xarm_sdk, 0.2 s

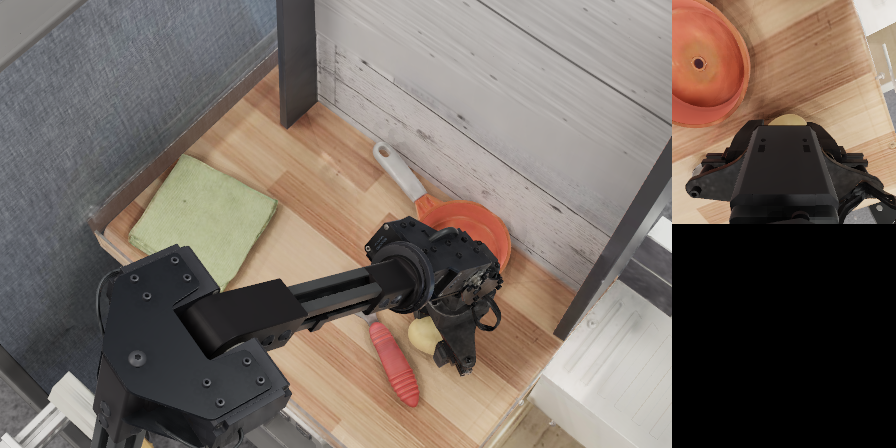R 311 -64 23, 0 1 -100, -44 -90 -1, 36. Camera 41 -188 837, 32 29 -90, 66 -75 0
arm.set_servo_cartesian([310.7, -64.5, 22.9, -179.4, 0.0, -25.9])
arm.set_gripper_position(540)

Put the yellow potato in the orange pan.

arm.set_servo_cartesian([309.5, -64.4, 36.8, -179.5, 0.8, -25.2])
arm.set_gripper_position(271)
